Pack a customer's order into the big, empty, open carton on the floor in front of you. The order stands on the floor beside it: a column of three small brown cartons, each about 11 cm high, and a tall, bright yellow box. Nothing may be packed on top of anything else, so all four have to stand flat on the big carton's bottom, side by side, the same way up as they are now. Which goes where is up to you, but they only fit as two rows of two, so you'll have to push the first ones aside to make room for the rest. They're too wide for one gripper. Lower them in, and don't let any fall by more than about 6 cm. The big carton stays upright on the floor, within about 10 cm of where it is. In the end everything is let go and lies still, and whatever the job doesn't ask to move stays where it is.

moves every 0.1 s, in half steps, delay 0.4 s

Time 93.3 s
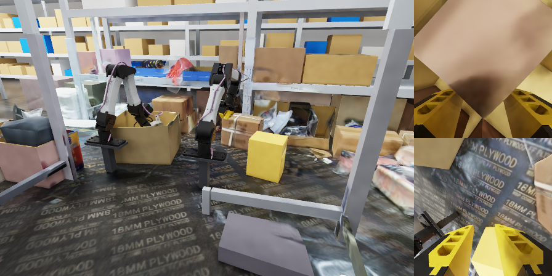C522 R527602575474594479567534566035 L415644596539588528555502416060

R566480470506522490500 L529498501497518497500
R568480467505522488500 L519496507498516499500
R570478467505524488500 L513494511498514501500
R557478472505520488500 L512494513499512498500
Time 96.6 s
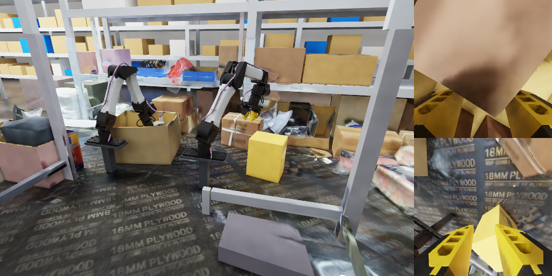C522 R559599561476597493590524536035 L416644597535592516545499411060

R560500484503516487500 L487490483484508502500
R562500485504518484500 L487488481484508502500
R583504476504524482500 L485484475482510503500
R589512468501526481500 L481480468479510506500
R580512473500524484500 L484482469479510506500
R584516465500526484500 L486474471478512504500
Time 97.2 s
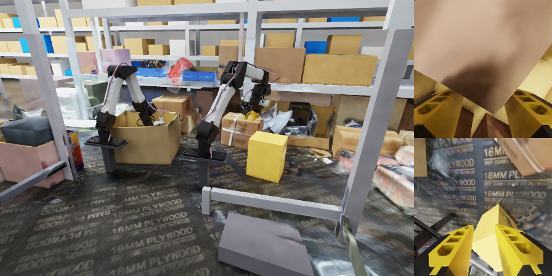C522 R561599560477597495591523534035 L416643596534593513544497410060

R587518462500526484500 L485472469478512504500
R589522460500528484500 L483470467478512502500
R595524454499530482500 L487464468478512502500
R597528451499530482500 L489460468478514502500
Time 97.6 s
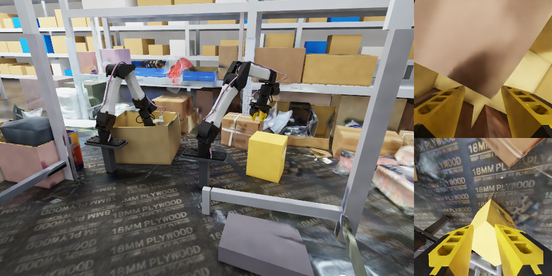C522 R571598555482598499595517524035 L414640595531595506540492409060

R597532451499530482500 L492458469478514502500
R598534449500530484500 L494454469477516500500
R600538447500532484500 L493452467477516500500
R599546445498532484500 L495448466477516498500
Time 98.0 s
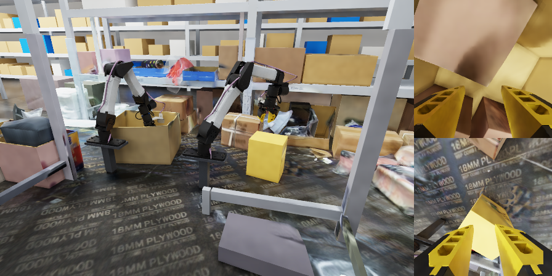C522 R582598548489599504599511513035 L413634593529596498536487408060

R572546460497524488500 L493464467481512499500
R570550461497522490495 L496460468481512497500
R575552455497524490495 L498456468481514497500
R585560444497528490500 L502444470481516497500
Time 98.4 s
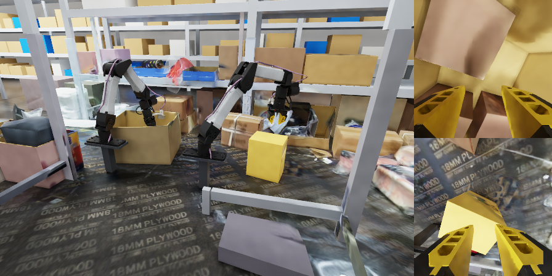C522 R594597540497600507600503499035 L413627593527596491530482406060

R588568435497530490492 L506436469482518494500
R587574429497532490492 L507432465482520494500
R580574435497530490495 L506436461480520495500
R573580441495528491491 L506436459480520495500
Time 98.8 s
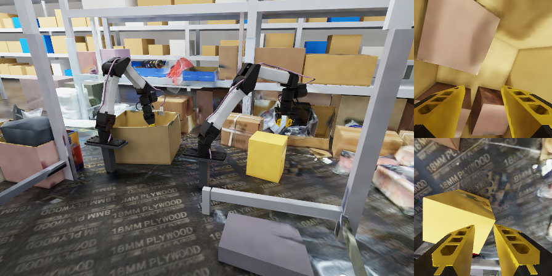C522 R602599534503600509599498489031 L414621591526595484524477406060

R569588440496526493491 L508434459480520495500
R563592442495524495495 L507436457480518495500
R554602440496524499493 L506434461482518494500
R545608443494524502493 L506434461482518494500
